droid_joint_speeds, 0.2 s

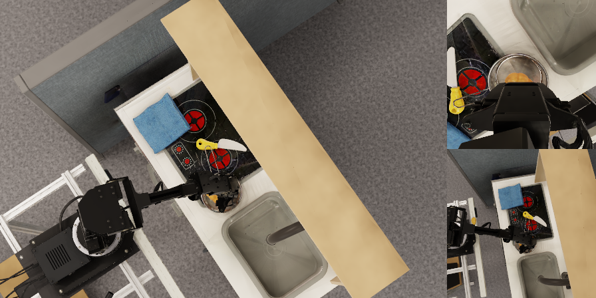R joints -14 10 22 1 58 19, 294 -75 68, 0 0 -100, -57 -82 0, 41. Camera 206 -221 1662, 9 15 -99, 85 -53 0

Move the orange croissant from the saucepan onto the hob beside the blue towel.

[0.22, 0.09, -0.14, 0.01, 0.13, 0.10, 1.00]
